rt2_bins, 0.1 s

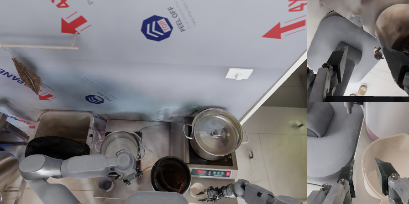R 187 -285 115, -13 71 -69, 96 26 9, 30. L 228 109 398, -7 -7 -100, 53 -85 2, 52. Camera 57 13 1550, 50 1 -87, 4 -100 1

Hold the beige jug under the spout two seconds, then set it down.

0 128 127 129 128 128 128 162 128 128 128 128 128 128 103
